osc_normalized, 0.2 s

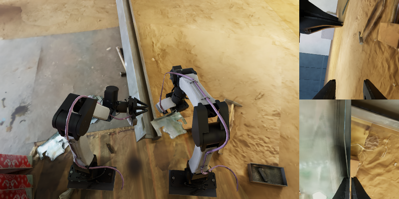R 293 -137 239, -11 10 -99, 86 51 -4, 1. L 307 2 229, 10 -98 -19, -26 16 -95, 26. Camera -134 -44 1023, 53 3 -85, 5 -100 0

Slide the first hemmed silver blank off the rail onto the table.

[0.157, -0.132, -0.026, 0.002, -0.003, -0.389, 1.00, 0.335, 0.058, -0.064, 0.130, 0.116, 0.383, 0.42]
